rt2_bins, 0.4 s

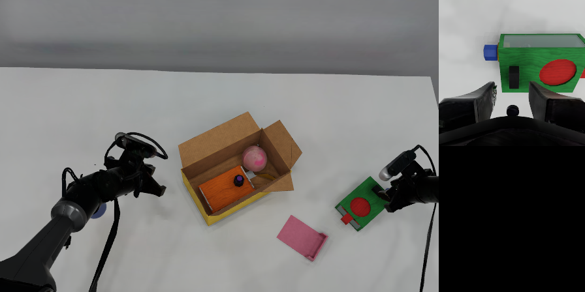R 364 -383 96, 30 23 -93, -64 77 -1, 38. L 368 200 184, 49 -29 -82, 48 88 -2, 0. Camera 37 43 1065, 41 0 -91, 2 -100 1

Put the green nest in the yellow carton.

0 132 130 118 128 128 128 157 128 128 128 128 128 128 255
